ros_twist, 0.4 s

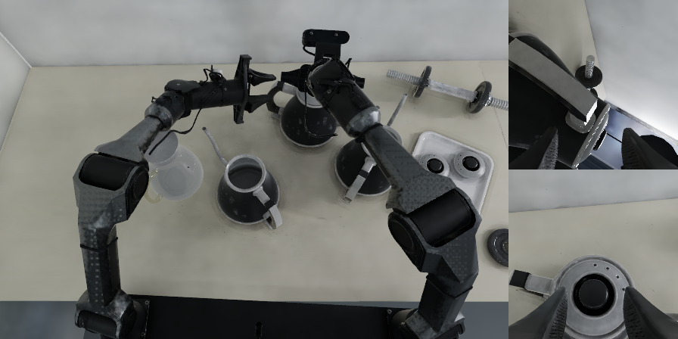R 498 -109 239, 63 -6 -77, -9 -100 0, 41. L 518 6 177, 39 -85 -35, 48 -13 87, 46. Camera 4 -2 869, 40 4 -92, 3 -100 -3

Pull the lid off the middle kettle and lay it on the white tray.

right_twist: {linear: {x: 0.000, y: 0.000, z: 0.000}, angular: {x: 0.00, y: 0.00, z: 0.00}}
right_gripper: {position: 0.042}
left_twist: {linear: {x: 0.035, y: -0.044, z: -0.019}, angular: {x: 0.00, y: -0.01, z: 0.00}}
left_gripper: {position: 0.047}
